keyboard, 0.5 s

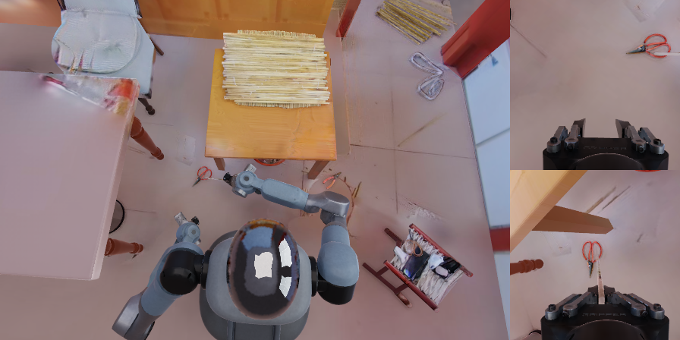R -146 1339 356, -40 88 26, 73 48 -49, 8. L -336 1445 161, -20 94 28, 82 1 57, 45. Camera 1706, 0 96 29, 100 0 0

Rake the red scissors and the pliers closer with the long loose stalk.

R> d49 r6 s52 k1 q3 l2 x8 L> x1
